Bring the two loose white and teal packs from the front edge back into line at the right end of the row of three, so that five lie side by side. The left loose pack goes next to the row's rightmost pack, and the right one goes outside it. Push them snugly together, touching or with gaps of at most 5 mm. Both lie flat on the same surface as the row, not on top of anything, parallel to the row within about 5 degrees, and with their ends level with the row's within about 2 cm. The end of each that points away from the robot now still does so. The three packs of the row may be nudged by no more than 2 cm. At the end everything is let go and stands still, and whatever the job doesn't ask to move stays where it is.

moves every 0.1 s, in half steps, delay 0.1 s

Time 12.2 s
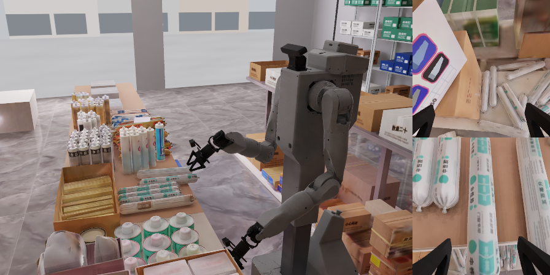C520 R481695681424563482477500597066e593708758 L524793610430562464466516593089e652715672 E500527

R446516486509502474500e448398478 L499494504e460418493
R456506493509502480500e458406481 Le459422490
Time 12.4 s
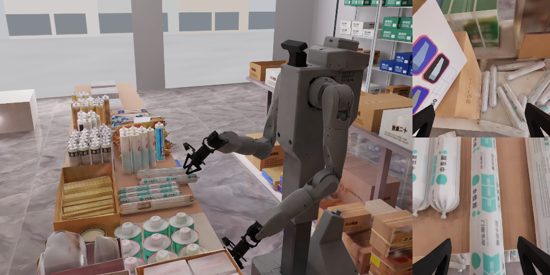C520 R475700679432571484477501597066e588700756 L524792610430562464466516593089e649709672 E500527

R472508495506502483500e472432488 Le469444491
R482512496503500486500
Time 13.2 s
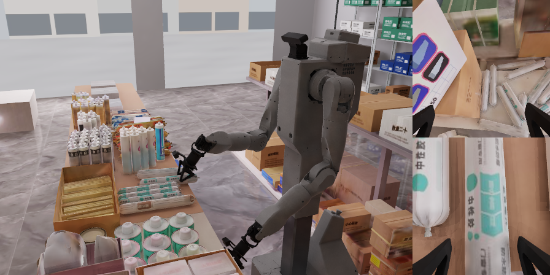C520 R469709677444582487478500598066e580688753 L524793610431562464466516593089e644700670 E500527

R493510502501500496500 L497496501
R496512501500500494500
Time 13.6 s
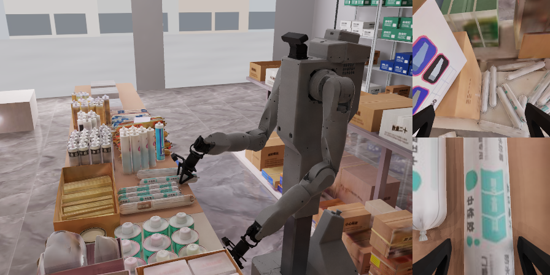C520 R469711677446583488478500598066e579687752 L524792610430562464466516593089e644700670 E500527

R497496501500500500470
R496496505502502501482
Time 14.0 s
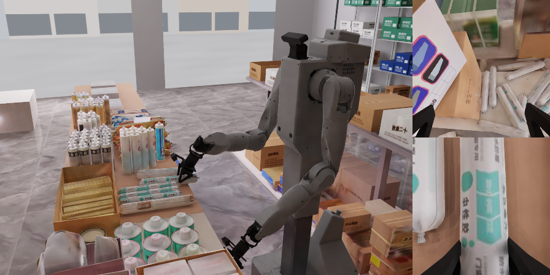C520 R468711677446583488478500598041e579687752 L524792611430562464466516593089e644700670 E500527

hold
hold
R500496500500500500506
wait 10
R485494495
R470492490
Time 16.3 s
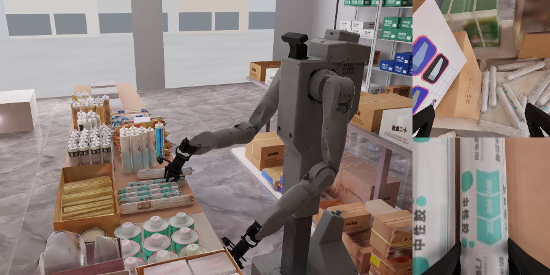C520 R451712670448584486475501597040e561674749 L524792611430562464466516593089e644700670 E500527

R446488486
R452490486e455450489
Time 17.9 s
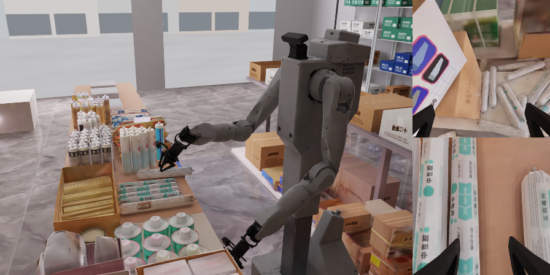C520 R446695678436576486479500598049e559676758 L524792611430562464466516593089e644700670 E500527

R517498550501504503500
R517494548499506502500
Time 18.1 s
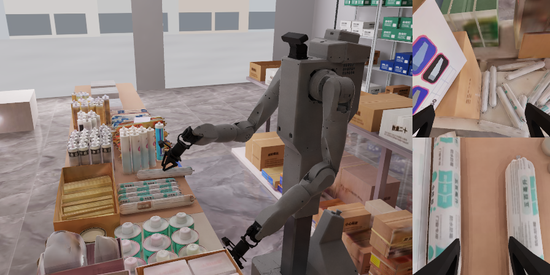C520 R448697685435575488480499598049e561679764 L524792611430562464466516593089e644700670 E500527

R520488541497504503500
R517496537499502502500
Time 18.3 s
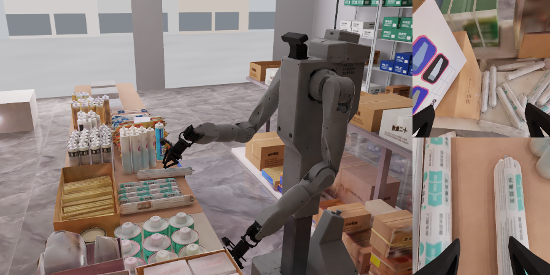C520 R450695688434574488482500598049e563681766 L524792611430562464466516593089e644700670 E500527

R515502537501504503500
R506500525
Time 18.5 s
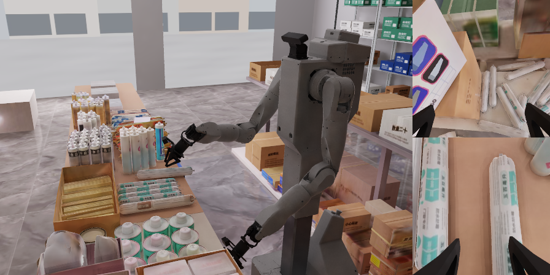C520 R451695691433573488483500598049e564683769 L524792611430562464466516593089e644700670 E500527

R506496515500502500519
R506496513498500499519
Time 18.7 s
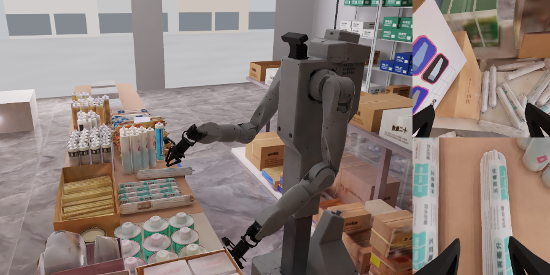C520 R452696694433574490484499599052e566684770 L524792611430562464466516593089e644700670 E500527

R506492515497502501512
R508496513
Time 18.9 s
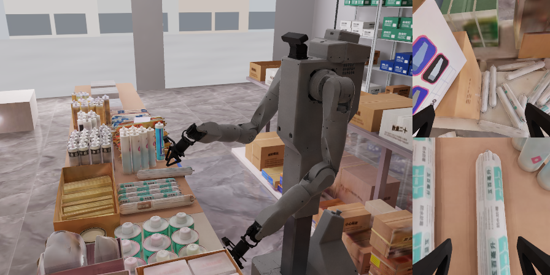C520 R452695696433573489485500599066e567684771 L524792611430562464466516593089e644700670 E500527

R508500513
R507498515
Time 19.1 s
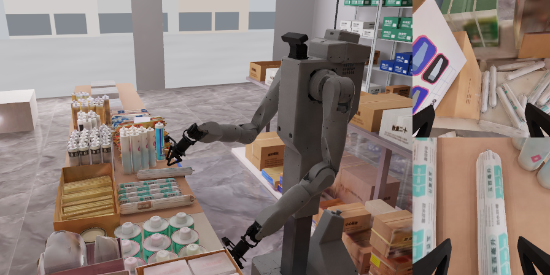C520 R453695696433573489484501599067e567685771 L524792611430562464466516593089e644700670 E500527

R503496516501502503500
R503496510
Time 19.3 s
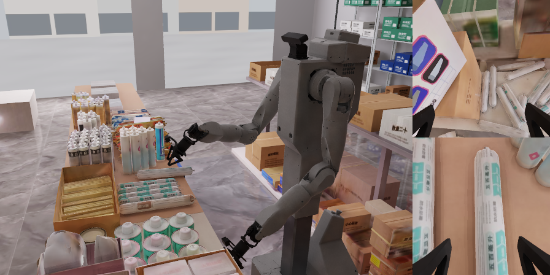C520 R454695697432573489485501599067e568686772 L524792611430562464466516593089e644700670 E500527

R501498504
hold
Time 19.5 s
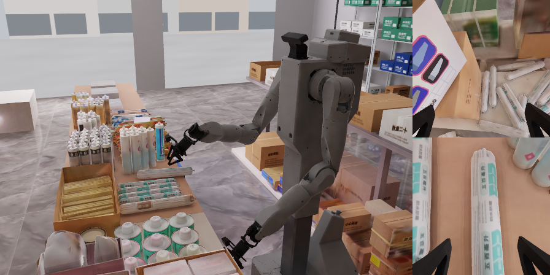C520 R454695698432572490485500599067e569686772 L524792611430562464466516593089e644700670 E500527

R500496500
R500496500
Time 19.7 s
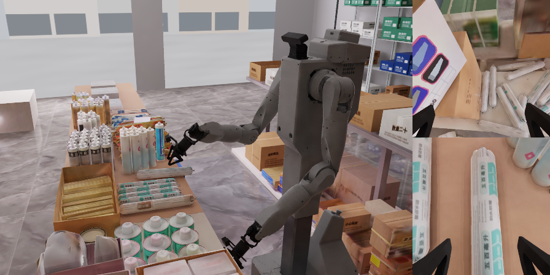C520 R454695699432572490485500599067e569686772 L524792611430562464466516593089e644700670 E500527

R500496500
R499496502
R499496502
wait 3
R499518502500500494500
R499538504502500488500
R497548503501500484500
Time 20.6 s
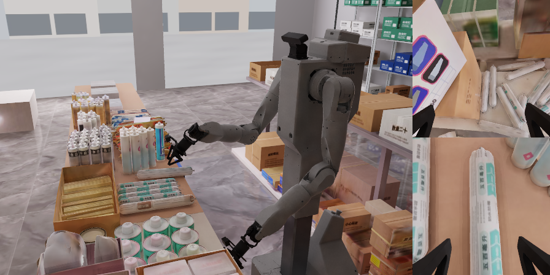C520 R453697700433573491486499599067e569686772 L524792611430562464466516593089e644700670 E500527

R497544497501498484500
R498534493500498487500
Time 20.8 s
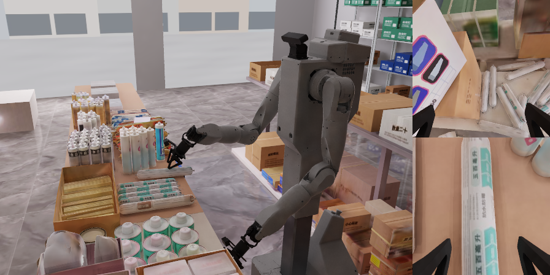C520 R453703701437577492486499599067e569686772 L524792611430562464466516593089e644700670 E500527

R496518492499498491500
R496514492498500493500
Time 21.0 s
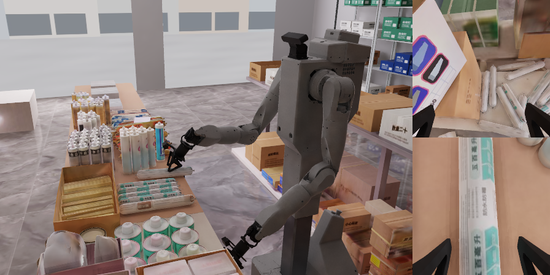C520 R453706701440579492486499599067e569686771 L524792611430562464466516593089e644700670 E500527

R496512492500500494500
R499512491500498494500
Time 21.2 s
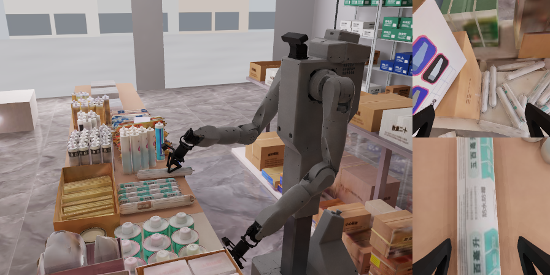C520 R453708701442581493486499599067e568685770 L524792611430562464466516593089e644700670 E500527

R499512491500498494500
R498512495
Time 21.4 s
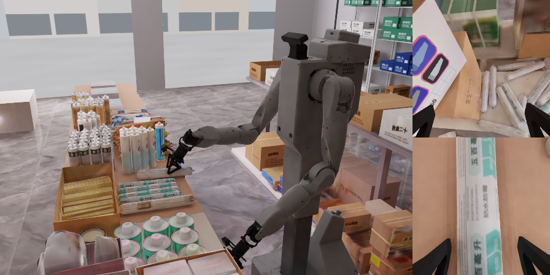C520 R452709701443582493485498599067e568685769 L524792611430562464466516593089e644700670 E500527

R498512493498500495500
R500506494
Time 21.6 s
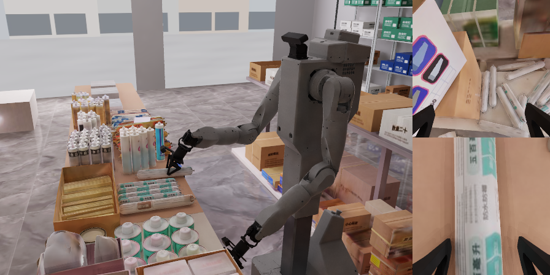C520 R452711701444583493485498599067e567685769 L524792611430562464466516593089e644700670 E500527

R501502492499498497470
R500496494498498499470e492492506
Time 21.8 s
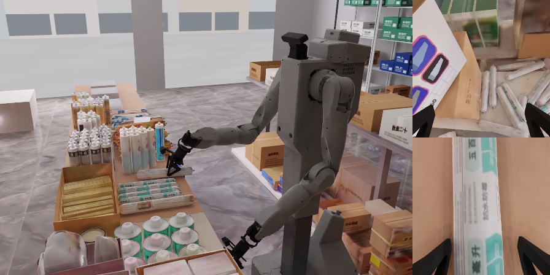C520 R452712701445583493486499599061e567684769 L524792611430562464466516593089e644700670 E500527

R499496496498500499481
R501496496500500500494
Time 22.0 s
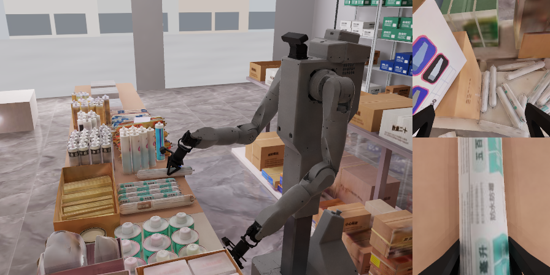C520 R452712700445583492485500599043e567684769 L524792611430562464466516593089e644700670 E500527

R499496497500500500495
R499496497500500500495
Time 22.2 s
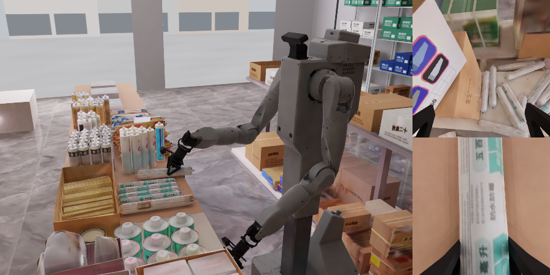C520 R452712700446583492485500599042e567684769 L524792611430562464466516593089e644700670 E500527

R499496497500500500495
R501496498500500500505
R501496498
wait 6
R487494487500498500500
R472492476500496500500
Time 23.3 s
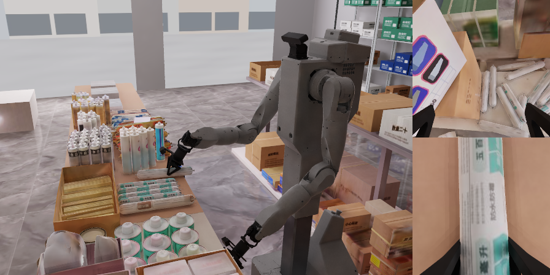C520 R452712699446584492485499599042e566684769 L524792611430562464466516593089e644700670 E500527

R459490465498494499500
R454490463498494499500
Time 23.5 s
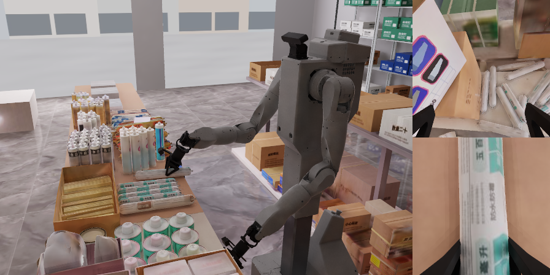C520 R449712697446584491483500599042e563682768 L523792611430562464467516593089e644700670 E500527

R453488458499494502500
R454488457499494502500
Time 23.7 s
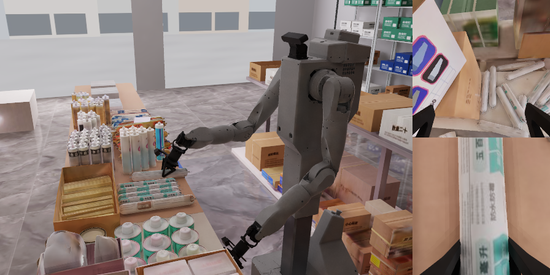C520 R445712694447584490481500598041e559678765 L523792611430562464467516593089e644700670 E500527

R454488457499494502500
R454486457e450444472
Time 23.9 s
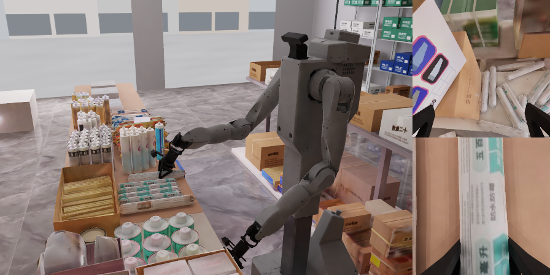C520 R442712691447584489480500598041e556675763 L523792611430562464467516593089e644700670 E500527

R452484456499496502500e449438470
R449484457499494502500
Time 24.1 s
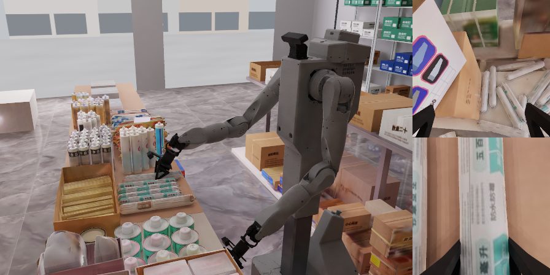C520 R437713686447584488477499597041e551669760 L523792611430562464467516593089e644700670 E500527

R453488465
R456488468
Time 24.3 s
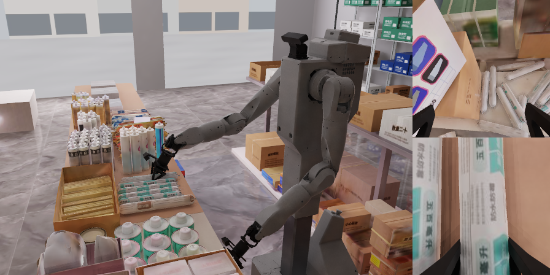C520 R433713682448584486476500597041e546664756 L523792611430562464467516593089e644700670 E500527

R476490477499498502514
R493488485499498502507
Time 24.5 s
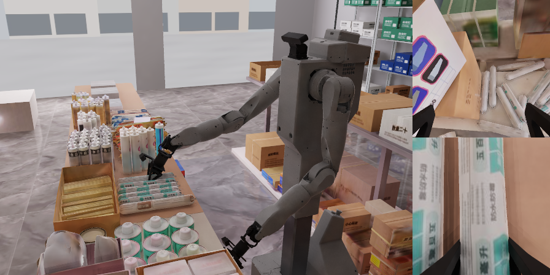C520 R429712680447584487476500597043e544660753 L523792611430562464467516593089e644700670 E500527

R498490493
hold
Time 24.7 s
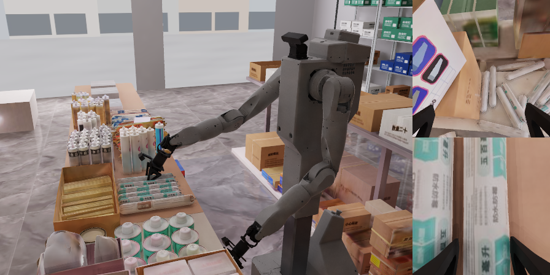C520 R429711678447584486475500597051e543658751 L523792611430562464467516593089e644700670 E500527

hold
hold
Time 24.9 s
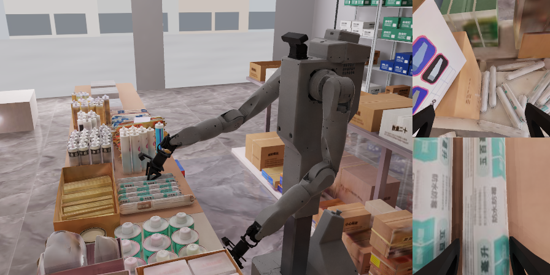C520 R428711679447584486475500597049e543658751 L523792611430562464467516593089e644700670 E500527

hold
R504484501499500502500
R504470501499500504500
R506444500497500509500
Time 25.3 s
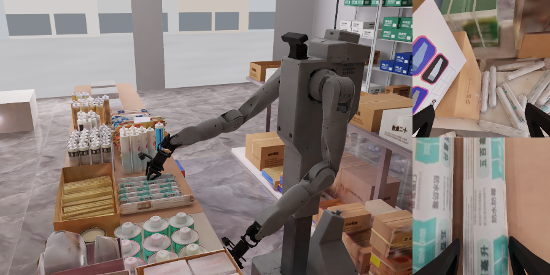C520 R429709678446583486475500597049e544659752 L523792611430562464467516593089e644700670 E500527

R508430507495500513500e498516548
R492450523497500509500e489504549
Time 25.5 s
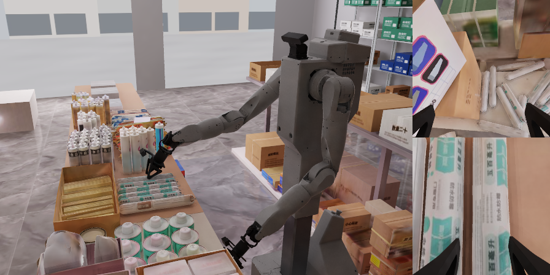C520 R430703676443580484474501597049e544660754 L523792611430562464467516593089e644700670 E500527

R471478541
R464492545503504503500
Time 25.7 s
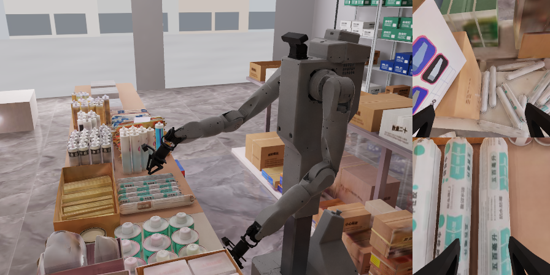C520 R430699677441579482473501596049e543661758 L523792611430562464467516593089e644700670 E500527

R474494531
R480488521
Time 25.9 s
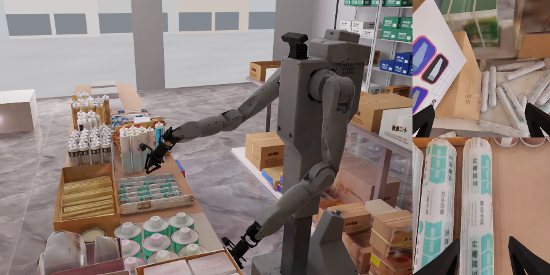C520 R427700682440579484475500597049e542660760 L523792611430562464467516593089e644700670 E500527

R482490515499500502460e485484518
R484494516499500502460e483482519
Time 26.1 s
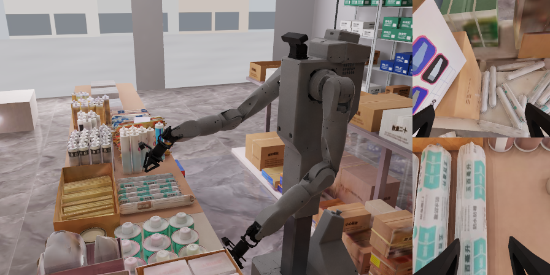C520 R425699682440578484475500597042e541660761 L523792611430562464467516593089e644700670 E500527

R483494519500502500465
R478494526502502501485
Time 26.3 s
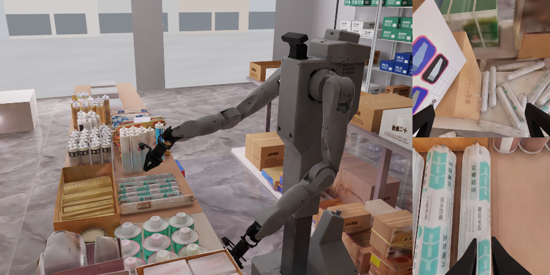C520 R425699682439578483473501596007e540658762 L523792611430562464467516593089e644700670 E500527

R483496519
R490494511
